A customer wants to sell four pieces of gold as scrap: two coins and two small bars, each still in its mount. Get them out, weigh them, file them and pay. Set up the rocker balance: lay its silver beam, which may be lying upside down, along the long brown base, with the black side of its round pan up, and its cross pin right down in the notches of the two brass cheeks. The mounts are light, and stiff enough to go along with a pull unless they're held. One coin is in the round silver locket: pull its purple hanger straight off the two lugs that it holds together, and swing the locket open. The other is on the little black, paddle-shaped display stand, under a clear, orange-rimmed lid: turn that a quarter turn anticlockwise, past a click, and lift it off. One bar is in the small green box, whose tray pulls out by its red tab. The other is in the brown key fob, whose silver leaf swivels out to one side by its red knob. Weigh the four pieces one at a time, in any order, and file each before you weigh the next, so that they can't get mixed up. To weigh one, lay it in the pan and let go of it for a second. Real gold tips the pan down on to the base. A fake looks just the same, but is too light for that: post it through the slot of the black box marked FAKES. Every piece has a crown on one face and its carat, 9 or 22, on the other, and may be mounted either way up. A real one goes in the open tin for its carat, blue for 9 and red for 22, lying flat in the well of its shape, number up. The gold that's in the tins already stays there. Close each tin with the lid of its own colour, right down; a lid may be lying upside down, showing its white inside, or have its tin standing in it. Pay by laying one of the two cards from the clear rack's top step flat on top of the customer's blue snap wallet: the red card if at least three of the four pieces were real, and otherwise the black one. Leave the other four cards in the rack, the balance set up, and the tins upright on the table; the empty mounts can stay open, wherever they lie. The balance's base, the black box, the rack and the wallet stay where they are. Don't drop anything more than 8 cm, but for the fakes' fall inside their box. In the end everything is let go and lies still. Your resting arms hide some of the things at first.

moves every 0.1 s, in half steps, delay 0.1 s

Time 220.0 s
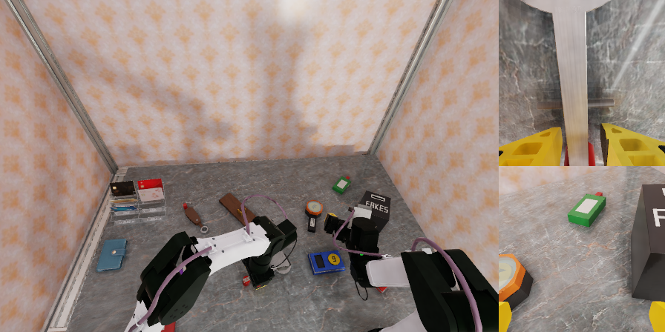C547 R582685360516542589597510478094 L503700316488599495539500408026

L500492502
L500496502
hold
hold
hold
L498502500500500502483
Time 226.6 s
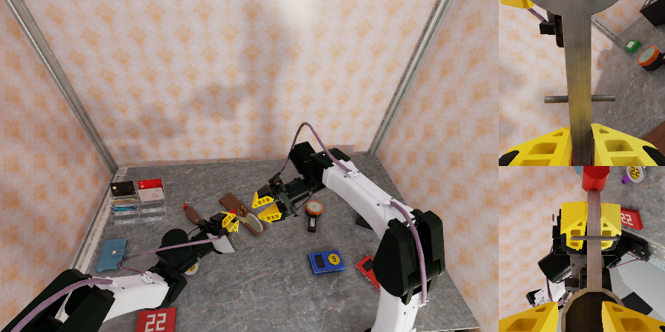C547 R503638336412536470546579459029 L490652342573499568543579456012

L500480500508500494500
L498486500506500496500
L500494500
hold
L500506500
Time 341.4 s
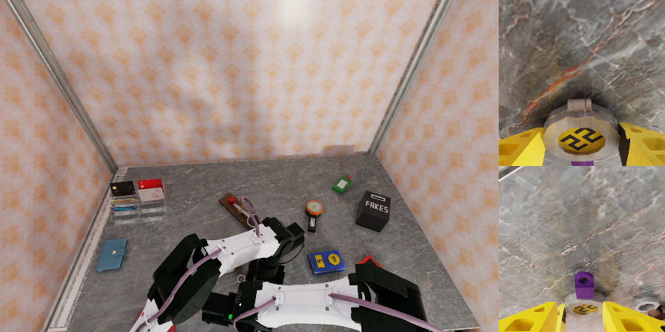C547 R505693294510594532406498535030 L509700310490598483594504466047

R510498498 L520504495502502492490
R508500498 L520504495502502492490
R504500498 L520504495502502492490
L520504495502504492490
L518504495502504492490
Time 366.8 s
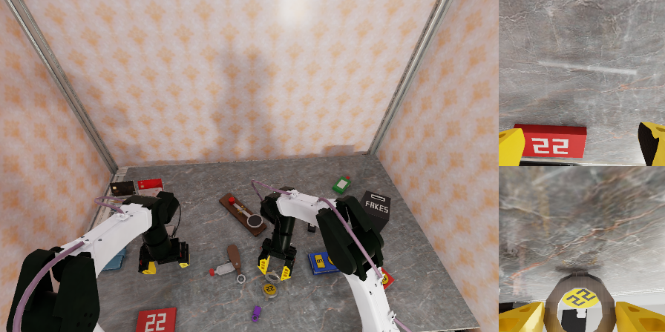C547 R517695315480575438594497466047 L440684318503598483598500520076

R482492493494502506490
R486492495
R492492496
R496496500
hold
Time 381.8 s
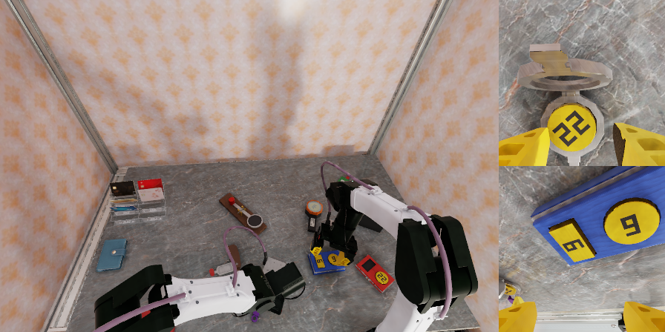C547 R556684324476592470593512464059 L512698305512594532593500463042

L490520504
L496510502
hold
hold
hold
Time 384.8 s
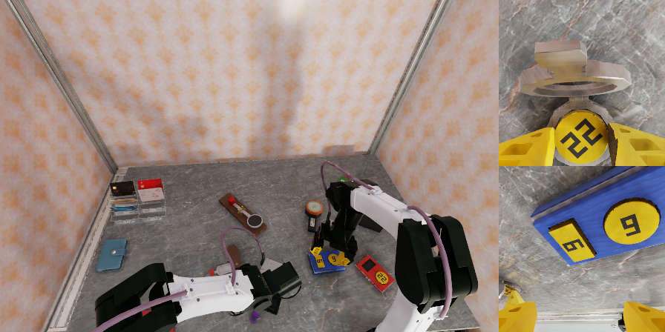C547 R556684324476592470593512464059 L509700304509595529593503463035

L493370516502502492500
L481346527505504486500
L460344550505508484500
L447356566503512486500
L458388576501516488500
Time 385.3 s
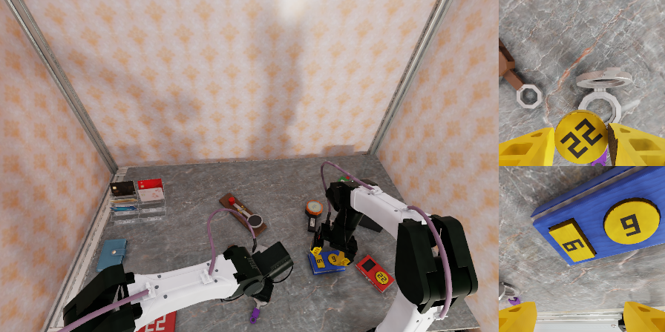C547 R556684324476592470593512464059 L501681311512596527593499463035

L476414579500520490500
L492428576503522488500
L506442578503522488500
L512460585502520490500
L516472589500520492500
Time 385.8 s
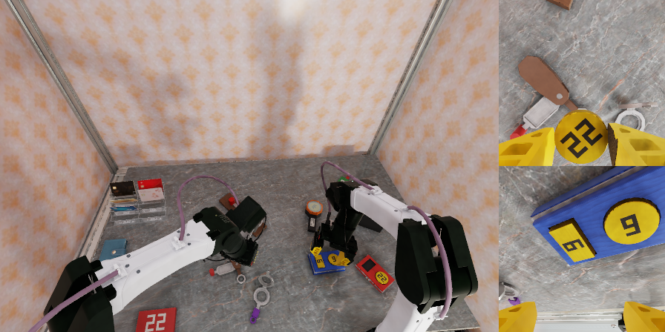C547 R556684324476592470593512464059 L494672327517596524591494459035

L522478589502518492500
L528478591502518490500
L532480590504518490500
L536486590504516490500
L536492588504514492500
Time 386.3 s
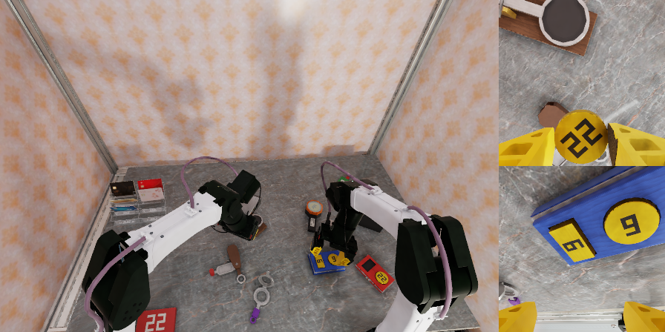C547 R556684324476592470593512464059 L496674345521596519588490453035

L538496582504512492500
L538502576504512492500
L535504566504510492500
L531502558504510494500
L524492539504508494500
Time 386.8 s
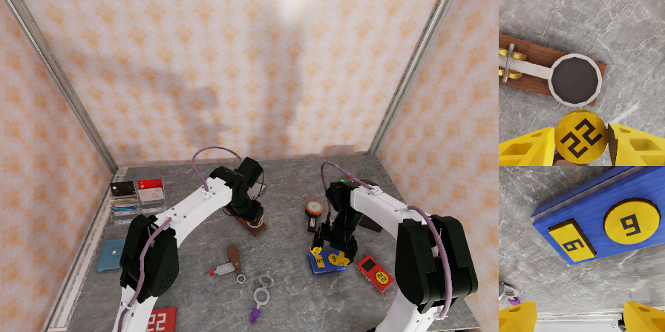C547 R556684324476592470593512464059 L501679359524596518586488450035

L521494529504506494500
L519496521506506494500
L519500523506504494500
L519502525506504494500
L519498527508502494500
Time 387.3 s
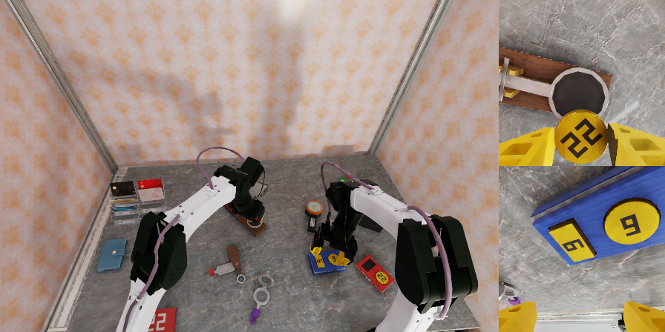C547 R556684324476592470593512464059 L502683361523596515585488448035

L521494527510502492500
L521488527512502491500
L523490527512502491500
L521496525512502491500
L519496521510502492500
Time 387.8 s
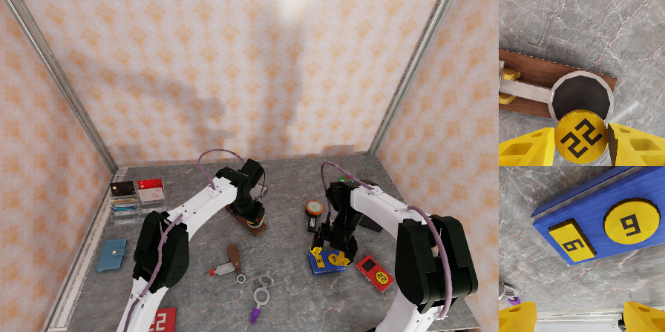C547 R556684324476592470593512464059 L502686361523596515585487448035

L517496519510502492500
L517488521510502492500
L517488521510502492500
L517484521510502492500
L517484521510502492500
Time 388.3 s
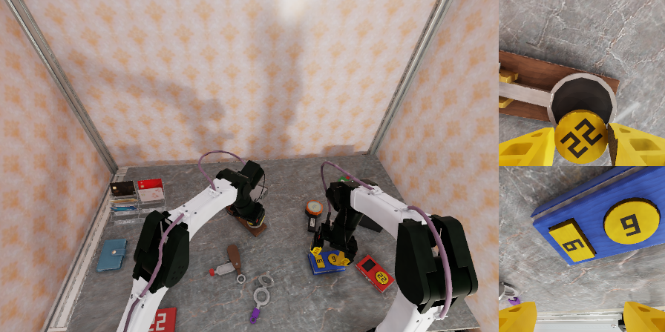C547 R556684324476592470593512464059 L502687362524596515585487448035

L515484519508502494500
L513486515506502496500
L510488510506502496500
L508490508
L504496502
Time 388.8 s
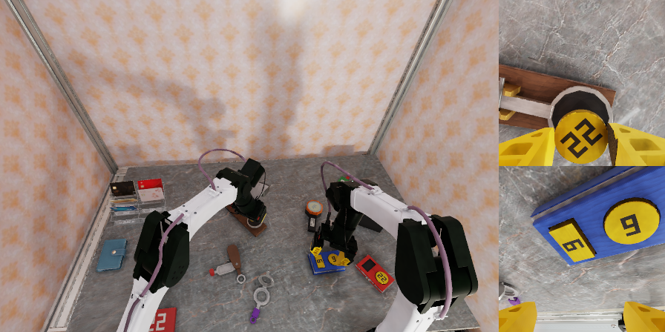C547 R556684324476592470593512464059 L504686364526595518584487447035

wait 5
L502506498
L502514498
L502520496502500500500
L500526494
L498528490
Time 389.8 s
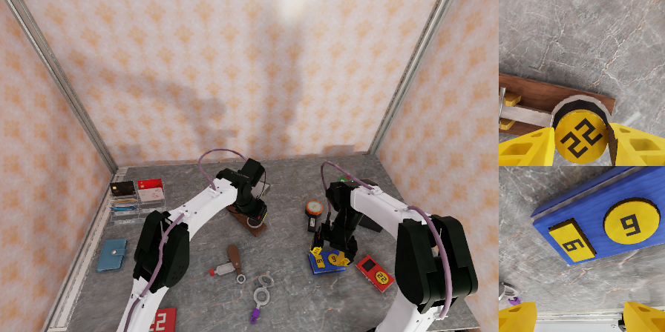C547 R556684324476592470593512464059 L504688364527594519584487447035

L498518494
L498518494
L496520494
L496514494
L496510494
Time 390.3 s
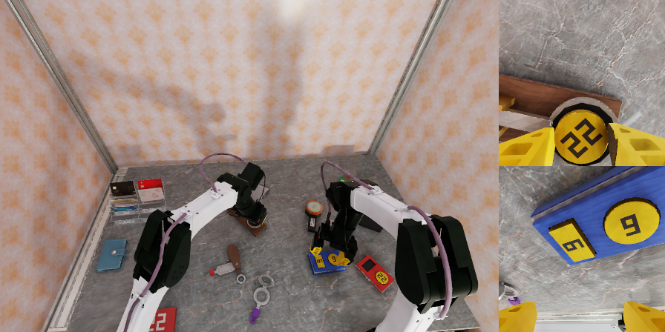C547 R556684324476592470593512464059 L504690365527594520584487447035

L498508494
L496508492
L496508490
L494506492
L496502496
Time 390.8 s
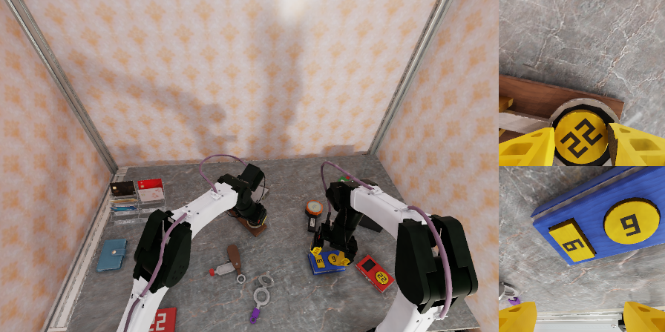C547 R556684324476592470593512464059 L504692364527594519584487447035

L498496498
L498496500
L498496500
L500494500
L500494500
L500494500
L500494500
L500494498
L500494498
L500494498500500498514
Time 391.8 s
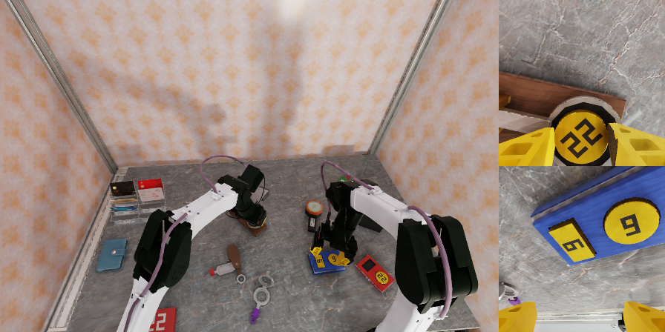C547 R556684324476592470593512464059 L504692364527595519584487447035

L500494498500500500509
L500494500
L500494500
L500494500
L500494500
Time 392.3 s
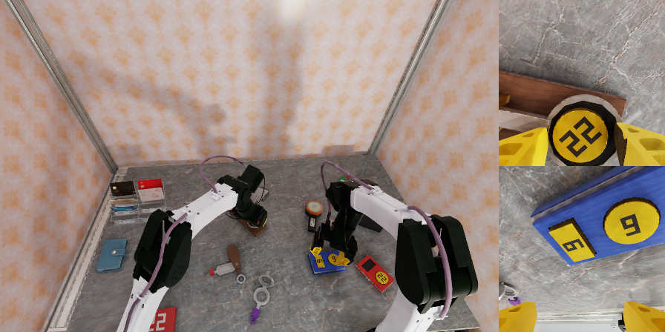C547 R556684324476592470593512464059 L504692364527595519584487447044

L500494500
L500482500
L500468500
L500456500
L502448504
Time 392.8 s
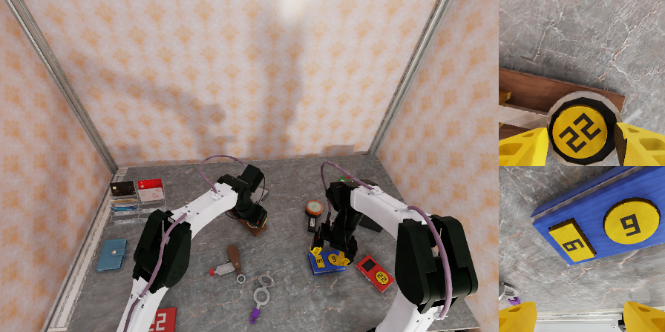C547 R556684324476592470593512464059 L504690363526595518584487447044

L502458502
L500474500
L500486498
L500492500
L502490502
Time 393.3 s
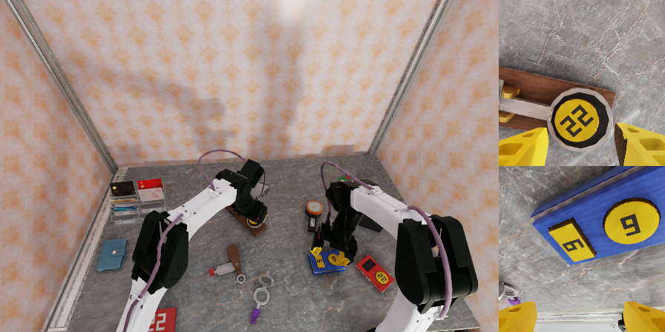C547 R556684324476592470593512464059 L504686363527595519584487447044

L502494502
hold
hold
hold
hold
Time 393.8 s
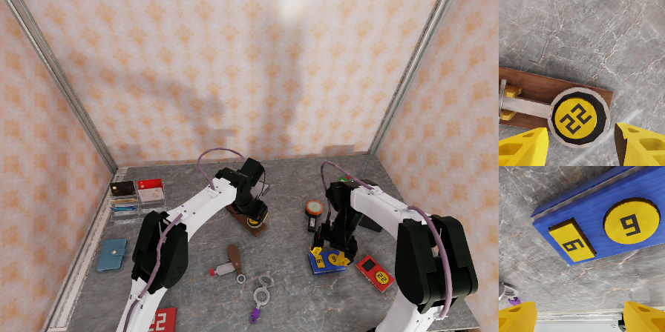C547 R556684324476592470593512464059 L504684364527594519584487447044

hold
R485492521496508502491 L485504481
R472484541492518502491 L470504459
R455480560488528503495 L455502438
R445484565482534507500 L453494436504500496500
R440490549478534507500 L460490450508500492500
R432492547474536509500 L460496452510500492500
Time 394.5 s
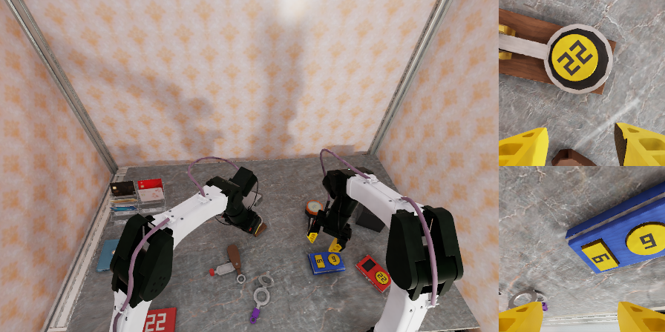C547 R552680335472592472587512451050 L495684350525596516584487447044

R424492548474538509500 L460502450508500494500
R432496541476534509500 L466508460506498496500
R428500541474536509500 L469506469506498496500
R426500543472540509500 L471508471506500494500
R432504537476534509500 L473510475
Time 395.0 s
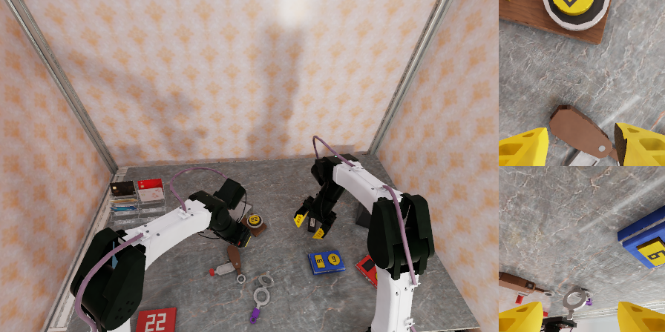C547 R542678346463588471574509433050 L488683340526595518584487447044

R426508537474536509500 L477510477
R420510536472538509500 L481508483
R428510533476532509500 L483512487
R424516532474534509500 L488512493
R418516534472540509500 L494512502
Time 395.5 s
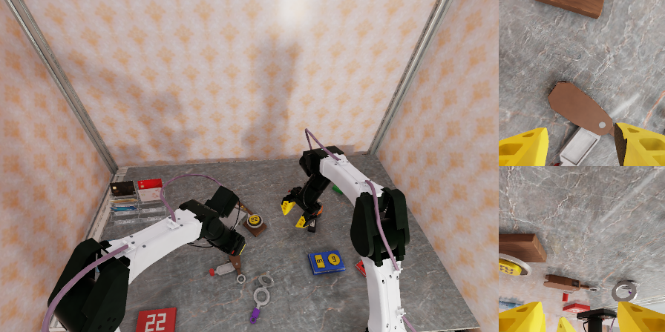C547 R531678355455585472559505419050 L485682336526595518584487447044

R428516531476532509500 L494514502
R425522526476534509500 L492514502
R425524526476534509500 L492514500
R426526531480532509500 L494510502
R428528533484528509500 L496504504
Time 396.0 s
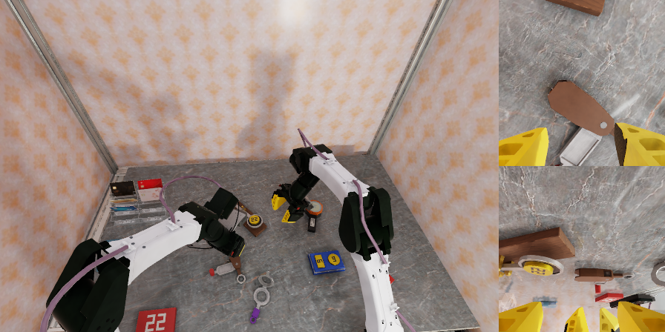C547 R521679360448581473541496409050 L485684335526595518584487447044

R435528529486526509500 L498498506
R441526527490522510500
R447526523492520510500
R451524522494514510500
R453526518494512510500
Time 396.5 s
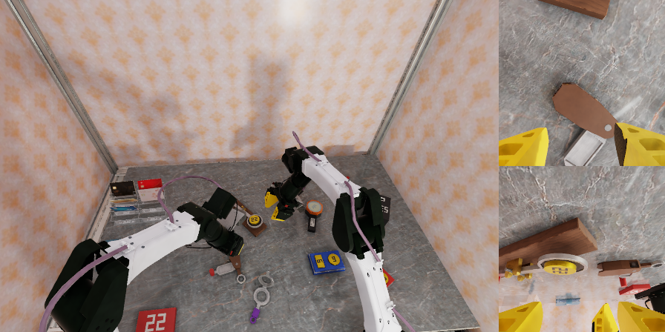C547 R515681363444579476528491405050 L484684336527594520584487447044

R455530516492510510500
R455530516494510510500
R455530516494510510500
R457526514496506510500
R461526510496504510500
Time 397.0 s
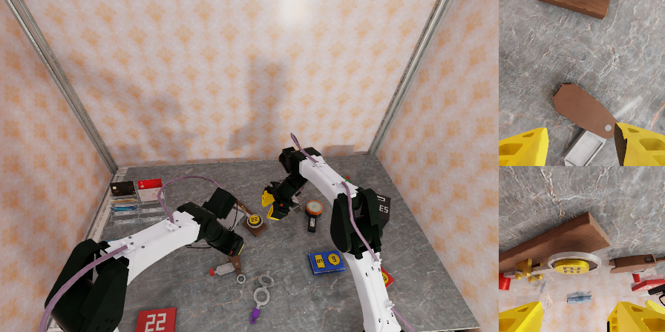C547 R513682365442578478522489403050 L484684336527594520584487447044

R468526506496502508500
R470524507496500508500
R472524505496500508500
R472524505496498508500
R474520503498498508500
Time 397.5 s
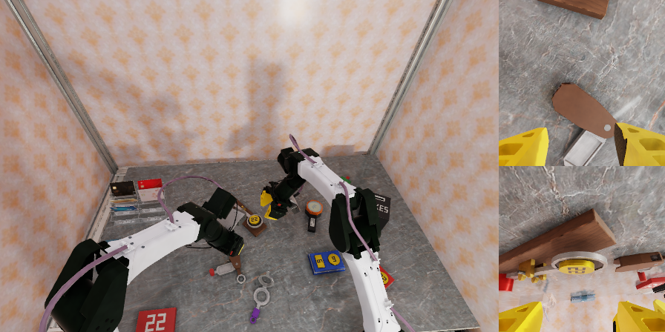C547 R511683365441577478521488403050 L485684336527594520584487447044

R482508505
R492496506
R498494504
R502496502
hold
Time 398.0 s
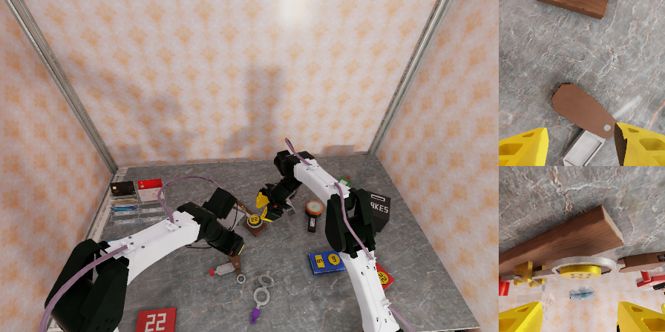C547 R508685366438575476522488403050 L485684336527594520584487447044

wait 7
R496508498
R488518493502502500500
R490518494
R484518489
R478504493
R478500493
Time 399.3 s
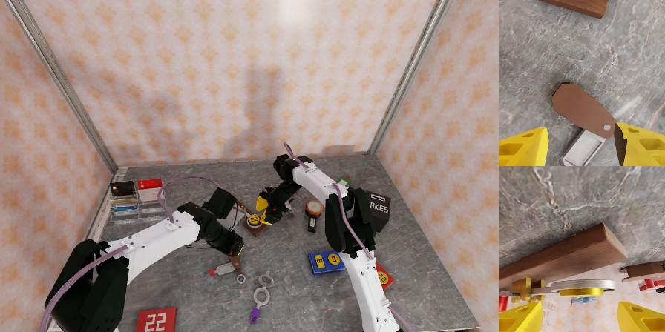C547 R507690365438575477521487403050 L485684336527594520584487447044

R480502491
R482500491
R484500491
R486500489
R484498491
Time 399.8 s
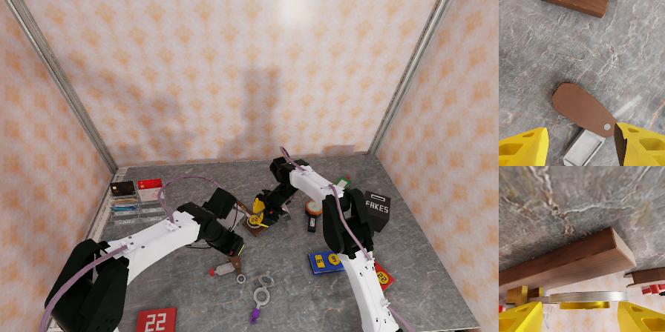C547 R505692365438575477521488403050 L484684336527594519584487447044

R488496491
R490492492
R492492492
R494492492
R494492492
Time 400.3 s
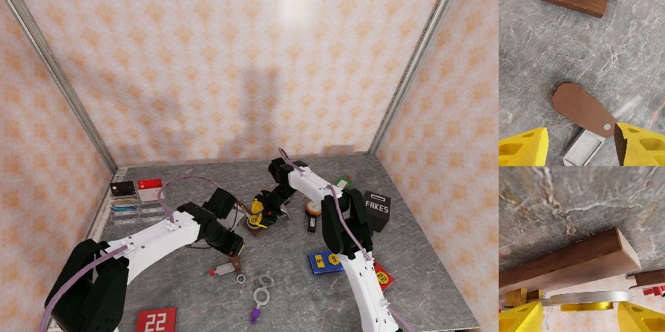C547 R504693365438575478521488403050 L484684336527594519584487447044

R494492492
R494490492
R496486496
R498484500
R502486502
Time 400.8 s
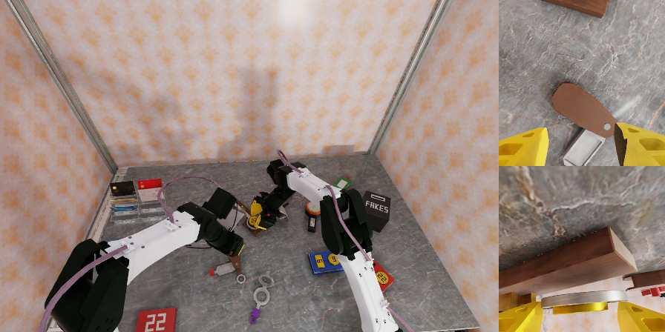C547 R503693363438575477521488403050 L484684336527594519584487447044

R502494502
hold
R504506500
R502506500
R502506500
R502504502
R502504502
R502504502
R502504502
R502504500
hold
R502504500500500500480
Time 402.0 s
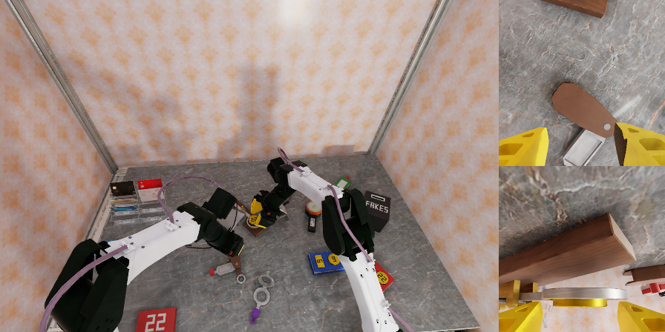C547 R503692364438575478521489403050 L484684336527594519584487447044

R500504500500500500480
R500504500500500500489
R500502500500500500495
R500502500500500500495
R502502500500500500495
R502502500500500500505
hold
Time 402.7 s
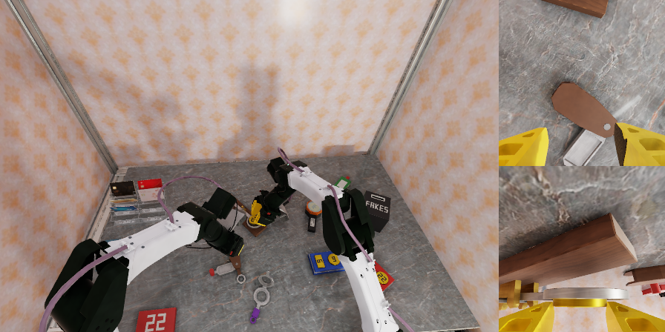C547 R503692364438575478521489403035 L484684336527594519584487447044

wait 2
R502494500
R500488500
R500480498
R500470498
R500462500
R500454500
R510434502504500500500
R520422503508498498500
R546420504522494497500
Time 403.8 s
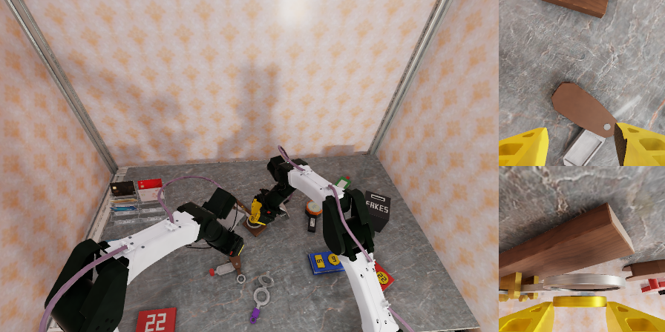C547 R503689363439576477521488403035 L484684336527594519584487447044

R568418509540488496500
R589430514550486494500
R599448521554484493500
R569470525544486494500
R565480527545484490500
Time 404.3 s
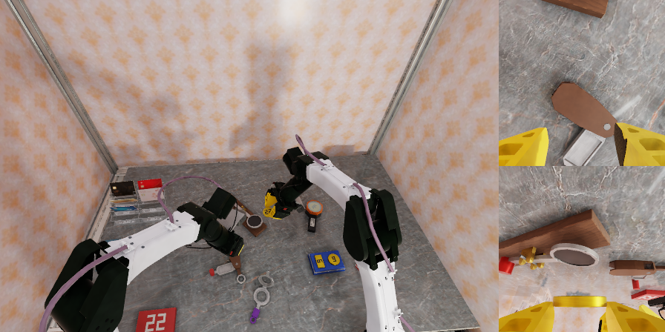C547 R518678364443581491526508404035 L484684336527594519584487447044

R569478527549480488500
R557476521543484490500
R569466529547484488500
R577464532551482484500
R561472527543484486500
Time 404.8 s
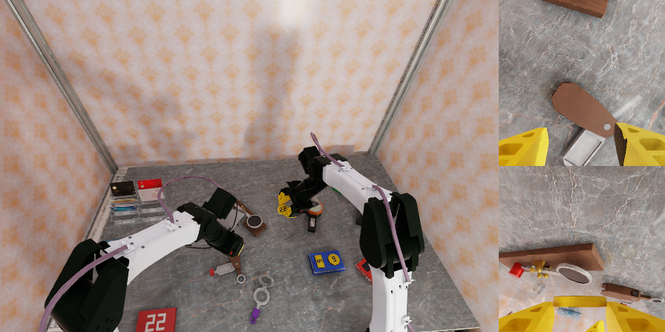C547 R530677365449586504535525410035 L484684336527594519584487447044

R571472527545484484500
R577470530547482480500
R565474525541484482500
R573468532545484478500
R579468532547482474500
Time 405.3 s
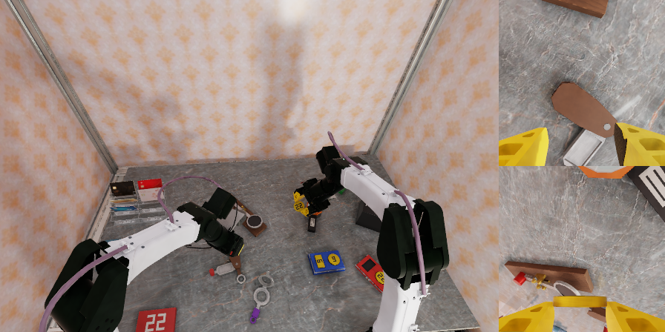C547 R543675366456588516544537418035 L484684336527594519584487447044

R567472527539484478500
R575468532541484474500
R580468534543484470500
R569472529539486474500
R579468532539486470500
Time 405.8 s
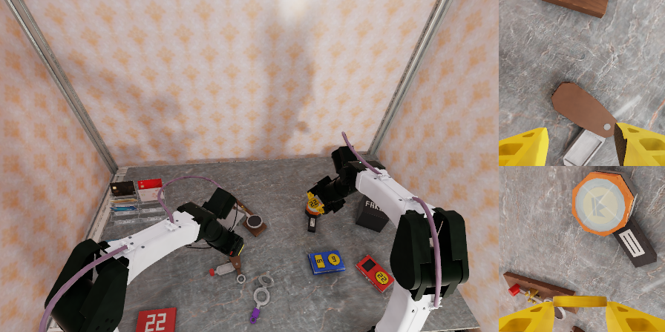C547 R556673368466590529555543429035 L484684336527594519584487447044

R584464536542484466500
R573468532537486470500
R580466534538486464500
R584464534538484460500
R574464534534486466500
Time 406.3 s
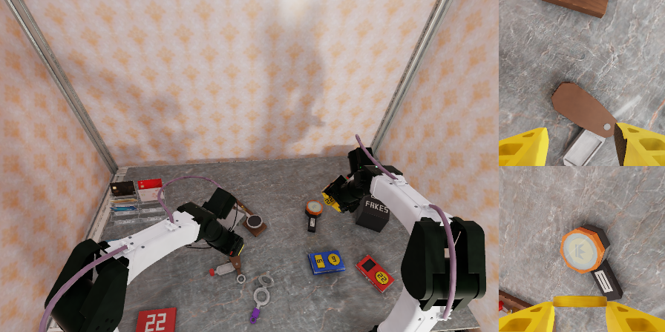C547 R569672370478589540567543440035 L484684336527594519584487447044

R584462534534488462500
R590460536534488458500
R579464532532490461500
R585462532530490457500
R590458534530488453500
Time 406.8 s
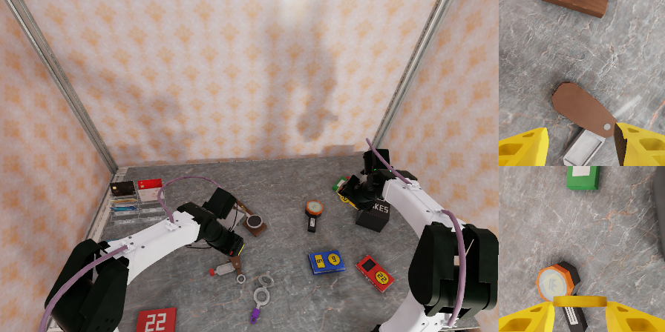C547 R583671371492587548577536448035 L484684336527594519584487447044

R580458534528490457500
R590456534528492453500
R594456535526492449500
R585456532524494455500
R589456532524494453500
